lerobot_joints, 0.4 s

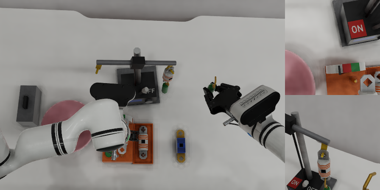R joints 19 66 -147 -103 -18 11 83, 404 -172 185, 66 48 -58, 59 -80 0, 17. L joints -55 -112 134 88 -41 -88 -74, 298 47 100, 16 -3 -99, -6 -100 2, 26. Camera 103 -10 1057, 31 1 -95, 3 -100 0
{"right_j1.pos": 19.1, "right_j2.pos": 66.0, "right_j3.pos": -146.6, "right_j4.pos": -103.3, "right_j5.pos": -18.2, "right_j6.pos": 11.3, "right_j7.pos": 82.8, "right_grip.pos": 28, "left_j1.pos": -54.8, "left_j2.pos": -111.7, "left_j3.pos": 133.7, "left_j4.pos": 87.8, "left_j5.pos": -41.1, "left_j6.pos": -88.0, "left_j7.pos": -73.7, "left_grip.pos": 43}

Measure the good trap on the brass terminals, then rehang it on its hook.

{"right_j1.pos": 19.1, "right_j2.pos": 66.0, "right_j3.pos": -146.6, "right_j4.pos": -103.3, "right_j5.pos": -18.2, "right_j6.pos": 11.3, "right_j7.pos": 82.8, "right_grip.pos": 0, "left_j1.pos": -48.2, "left_j2.pos": -106.7, "left_j3.pos": 144.8, "left_j4.pos": 110.4, "left_j5.pos": -23.6, "left_j6.pos": -88.1, "left_j7.pos": -80.9, "left_grip.pos": 0}
